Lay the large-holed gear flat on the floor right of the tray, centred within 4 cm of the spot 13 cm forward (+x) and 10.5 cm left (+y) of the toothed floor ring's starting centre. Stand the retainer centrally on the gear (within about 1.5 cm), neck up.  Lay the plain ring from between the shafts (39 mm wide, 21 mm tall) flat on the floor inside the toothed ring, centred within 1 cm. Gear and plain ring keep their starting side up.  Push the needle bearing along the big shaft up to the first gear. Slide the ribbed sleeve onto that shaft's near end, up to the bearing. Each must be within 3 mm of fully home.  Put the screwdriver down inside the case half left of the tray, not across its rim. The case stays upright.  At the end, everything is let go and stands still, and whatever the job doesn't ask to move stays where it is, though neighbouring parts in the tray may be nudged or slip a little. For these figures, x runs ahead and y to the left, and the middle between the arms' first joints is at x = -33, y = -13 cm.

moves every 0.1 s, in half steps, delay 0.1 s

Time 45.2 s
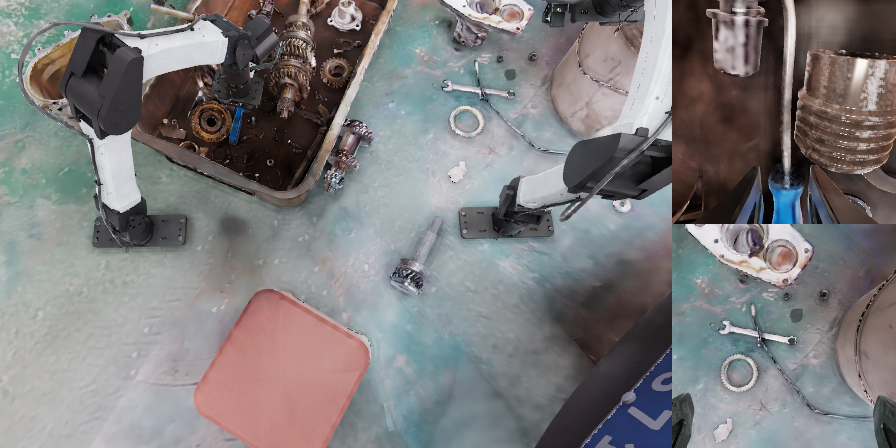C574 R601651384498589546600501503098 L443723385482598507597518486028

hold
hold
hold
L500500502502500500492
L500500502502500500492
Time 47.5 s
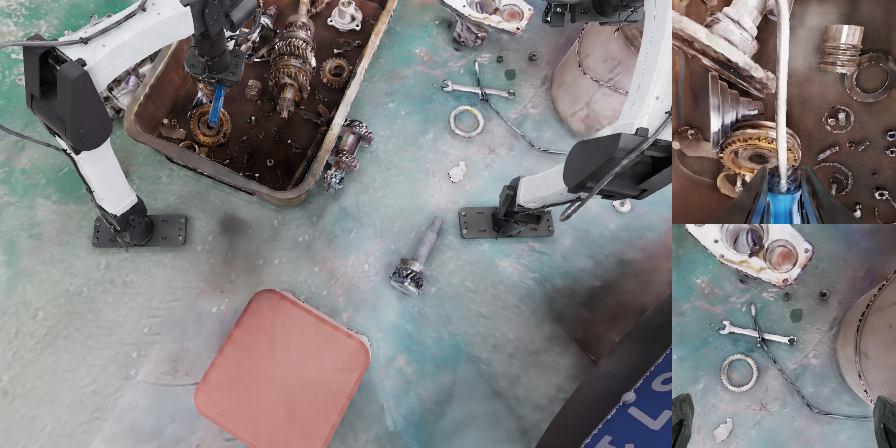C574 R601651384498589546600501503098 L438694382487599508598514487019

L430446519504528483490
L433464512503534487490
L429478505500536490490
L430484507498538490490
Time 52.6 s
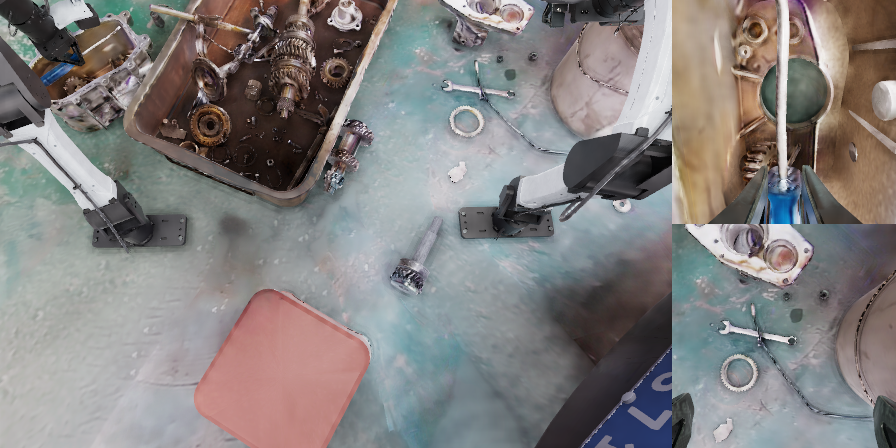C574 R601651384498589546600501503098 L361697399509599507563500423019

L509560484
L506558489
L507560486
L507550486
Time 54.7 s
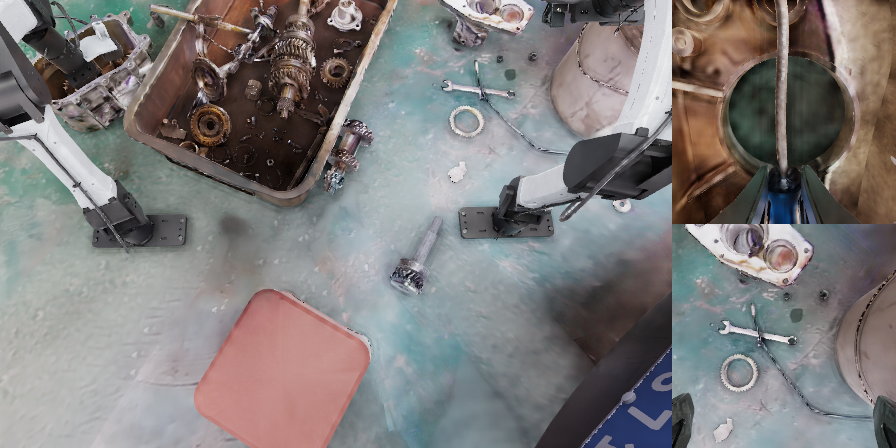C574 R601651384498589546600501503098 L362718397510599505564498423019

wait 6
L500498498502500500514
L500498498502500500513
L500496500502502502509
L500494502
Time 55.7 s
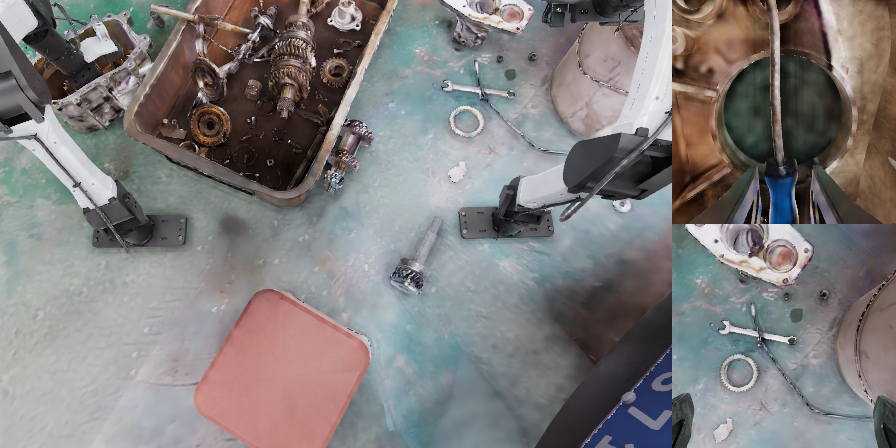C574 R601651384498589546600501503098 L362718397510599504564497423031

L500494502
L498494502
L498478502
L498464502
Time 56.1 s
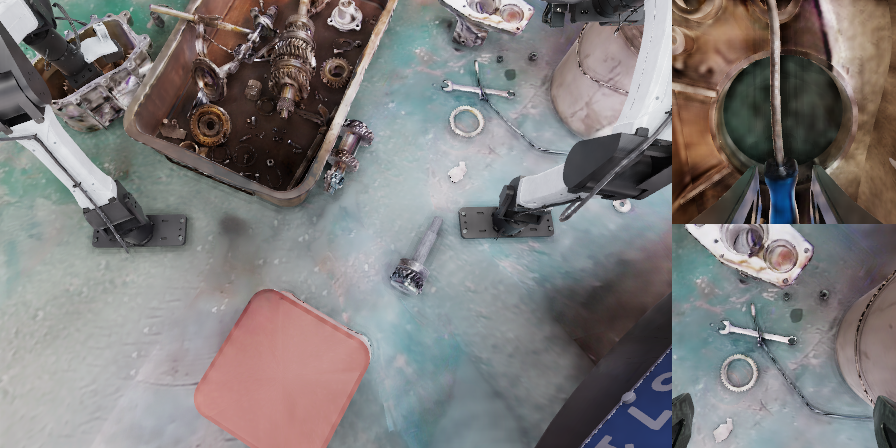C574 R601651384498589546600501503098 L362718397510599505564497423031

L499432504
L496404511
L492374520509500504500
L491358523509500504500
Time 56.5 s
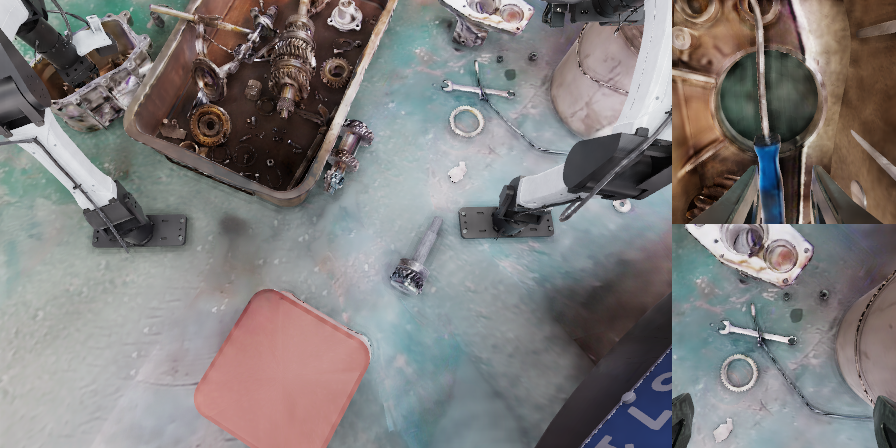C574 R601651384498589546600501503098 L363709395511599502564494423031

L507368521511502504500
L521384522513504501500
L551424518512506499505
L576452520514510497505
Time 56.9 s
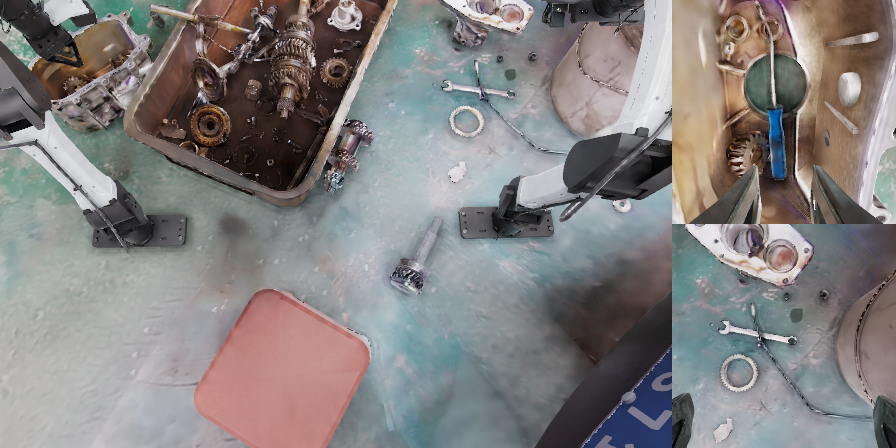C574 R601651384498589546600501503098 L364689396510599505563497422032

L583470515511508494500
L588482508507508492505
L589492505506506490505
L595498506506506490500
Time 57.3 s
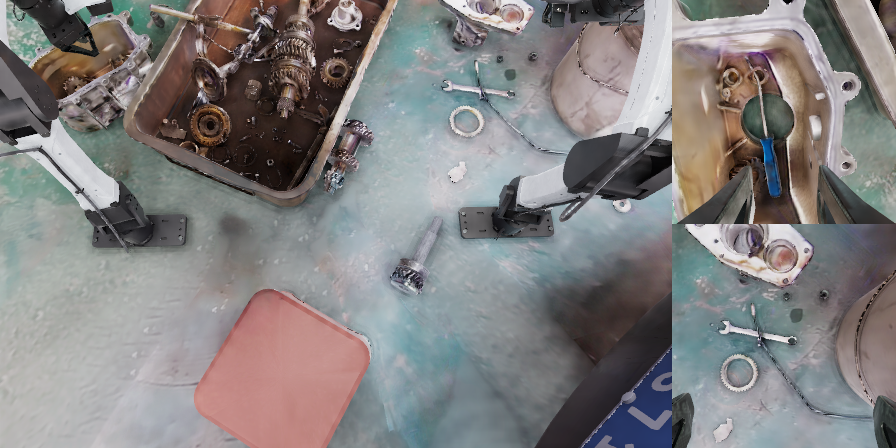C574 R601651384498589546600501503098 L376683398512599510557502418038

L568498502505504493500
L568496502505502493505
L574496502505504493505
L593498502504508491500
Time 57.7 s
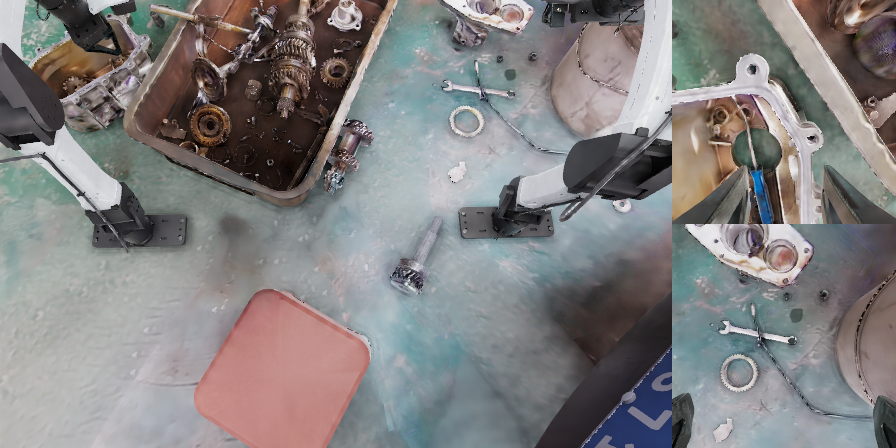C574 R601651384498589546600501503098 L388683399515598514553504415043

L570498501503504493500
L567498500503502493500
L574498502505504493500
L590496501506506490500
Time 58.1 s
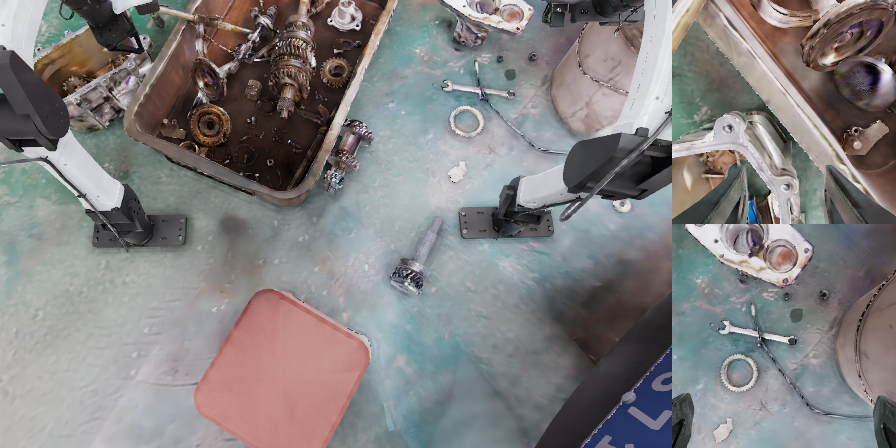C574 R601651384498589546600501503098 L400682400518597516549505413044

L567498500503504493500
L567498498503504493509
L574498502503504493509
L590498501505508493500
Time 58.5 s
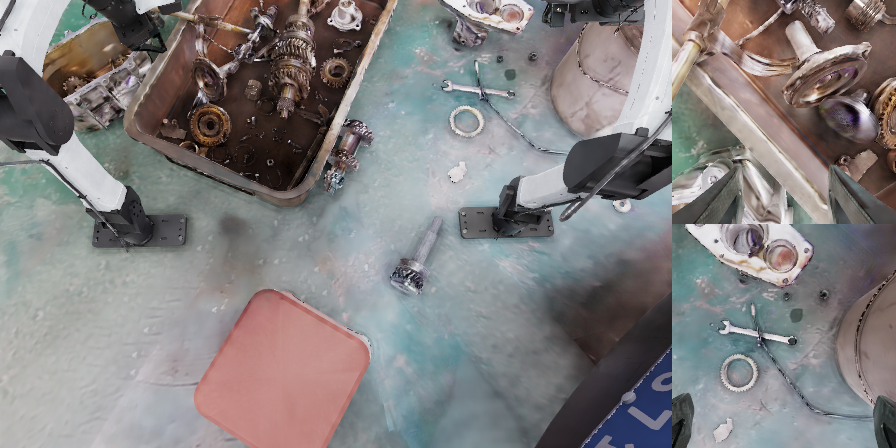C574 R601651384498589546600501503098 L412682400521596519544508411050

L564500501503504493500
L561504509503508493500
L567510516505514493500
L571512517503516493500
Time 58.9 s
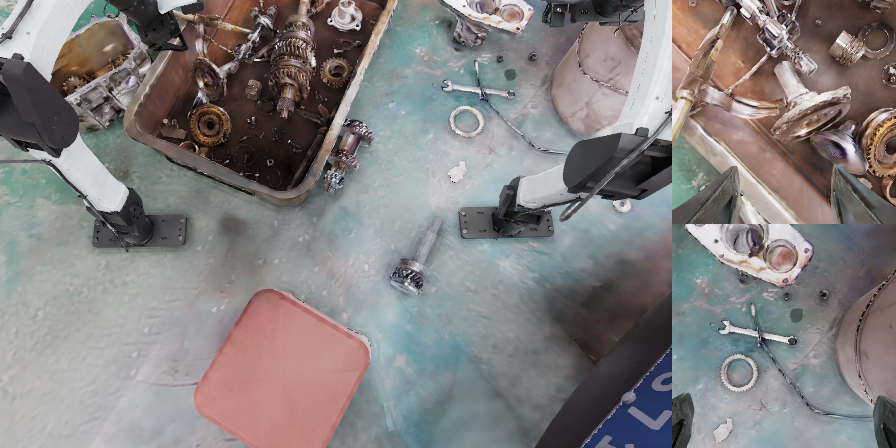C574 R601651384498589546600501503098 L422681401525594522539511409052

L574524529503526493500
L573530545505532493500
L560522542505530495500
L564520541507534494500
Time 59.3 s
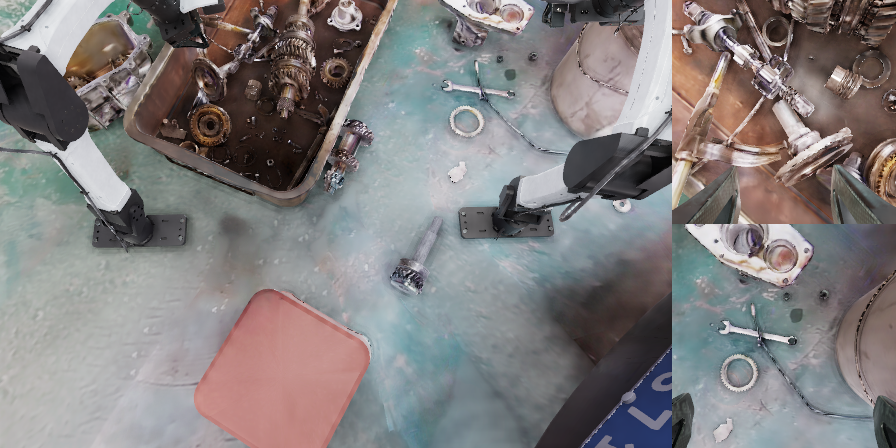C574 R601651384498589546600501503098 L432684405531593522528513405052

L572518548511540494500
L562518542509534494500
L564528539507538494500
L569528544509542494500
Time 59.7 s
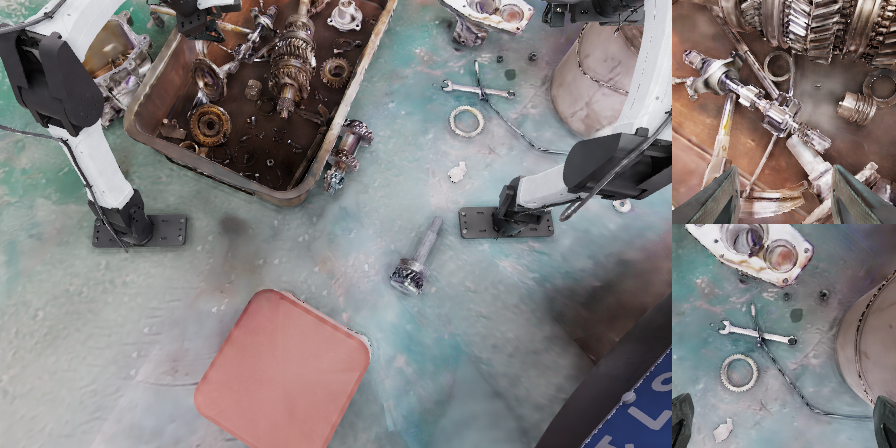C574 R601651384498589546600501503098 L440686411536591520513516402052

L562524540509534494500
L556540531501532494500
L549544528497528495500
L547550529495526495500
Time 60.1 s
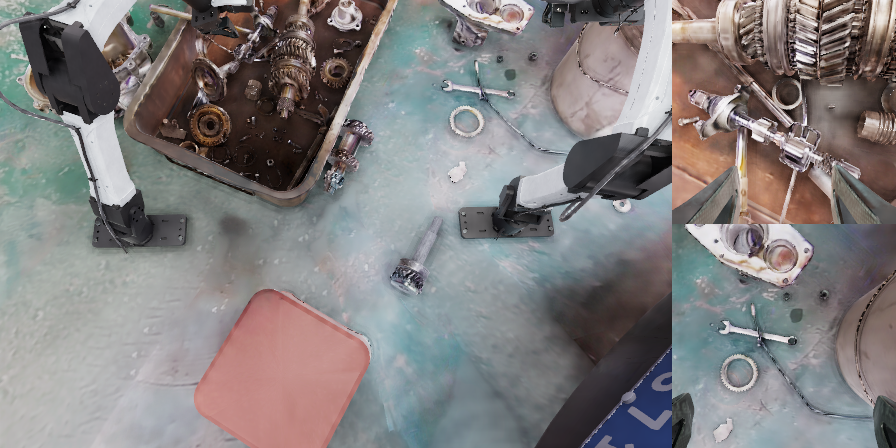C574 R601651384498589546600501503098 L448690417542589517498520402052

L541548518493522497500
L533542511493518497500
L528534508493516495500
L526532507493512495500
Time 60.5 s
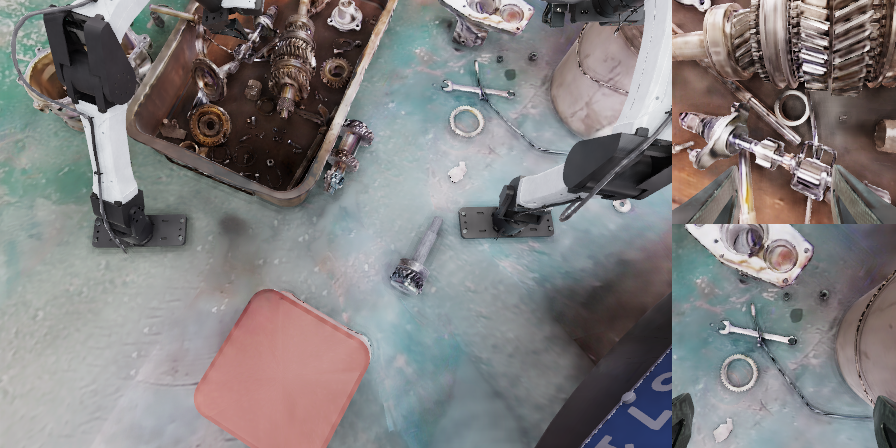C574 R601651384498589546600501503098 L451696420544589511490517402052

L524534507493510497500
L522534506491508498500
L520532506491508498500
L520532506493508497500
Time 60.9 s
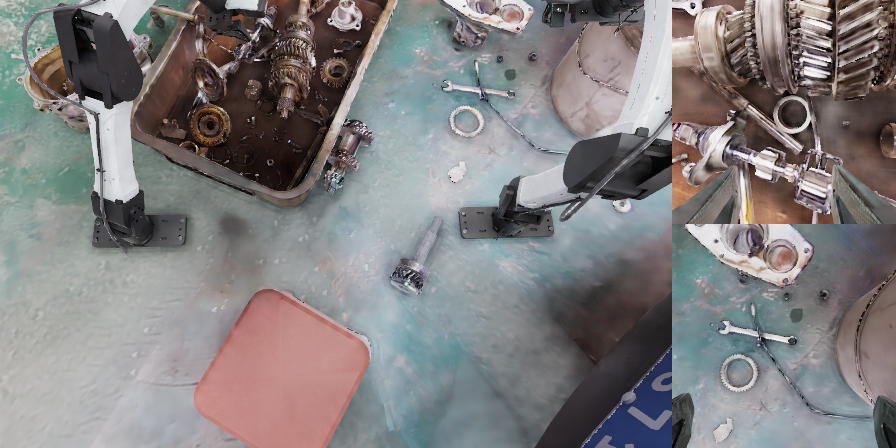C574 R601651384498589546600501503098 L453699421545589508487515402052

L520532506493508497500
L517526504494506499500
L515522503496506499500
L515518501496504499500
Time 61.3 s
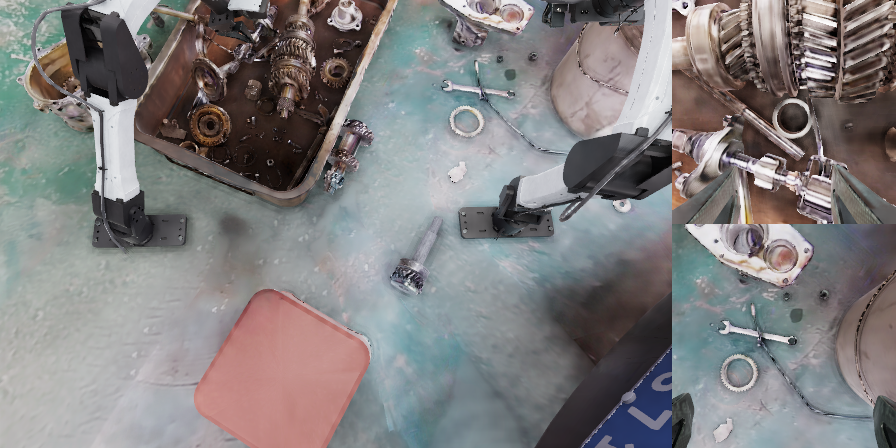C574 R601651384498589546600501503098 L453701422545589505485513402052

L515516501
L515516501
L515518501
L512518497
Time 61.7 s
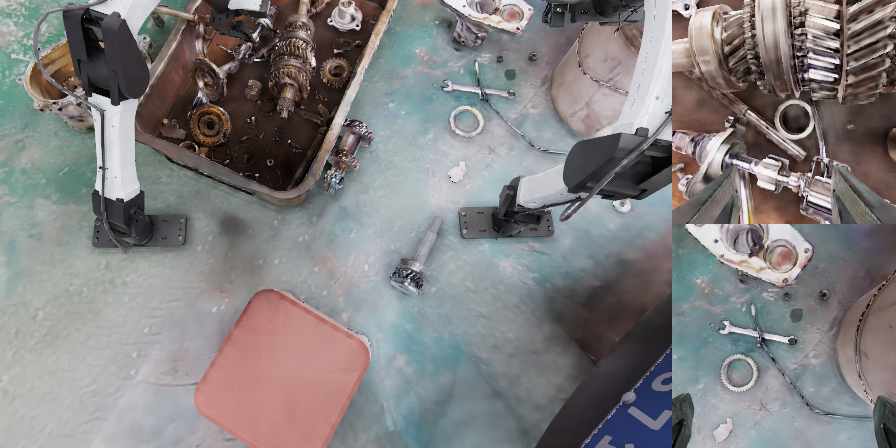C574 R601651384498589546600501503098 L454701422545589505485513402053

L507512496
L504502499
hold
hold
